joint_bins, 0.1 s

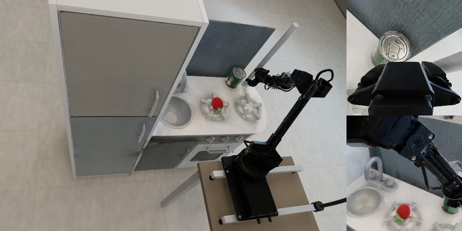R joints -34 37 9 83 28 -152, 412 -196 117, 70 7 -71, 53 -72 45, 53. Camera -205 501 898, 45 -32 -83, -15 -95 28

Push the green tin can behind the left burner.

129 131 129 137 127 119 255
